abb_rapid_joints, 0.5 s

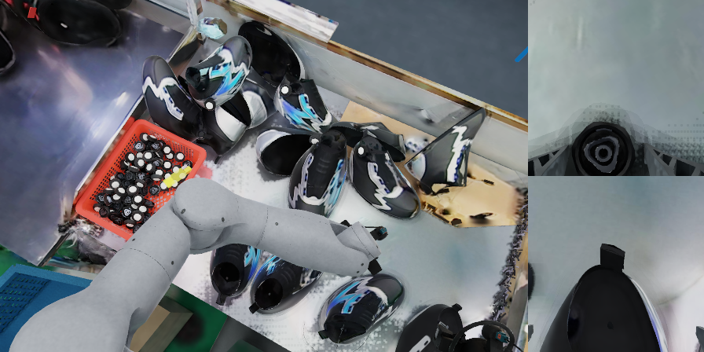R joints 40 -71 -124 -126 144 -36 13, 311 -370 127, 47 3 -88, 15 -99 4, 82. L joints 31 -87 9 -70 -112 31 49, 416 -134 -2, 33 -20 -92, -51 -86 0, 38. Camera 152 15 992, 31 16 -94, 45 -89 0
T_ROB_R: MoveAbsJ [39.5,-71.4,-124.1,-125.9,143.7,-35.6,13.3], vmax, fine, tool0;
T_ROB_R: g_MoveTo 81.8;
T_ROB_L: MoveAbsJ [30.5,-87.3,9.3,-70.1,-111.5,30.5,49.0], vmax, fine, tool0;
T_ROB_L: g_MoveTo 37.7;

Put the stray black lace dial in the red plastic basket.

T_ROB_R: g_MoveTo 82.5;
T_ROB_L: MoveAbsJ [30.4,-87.2,9.2,-70.2,-111.6,30.6,49.0], vmax, fine, tool0;
T_ROB_L: g_MoveTo 0.0;
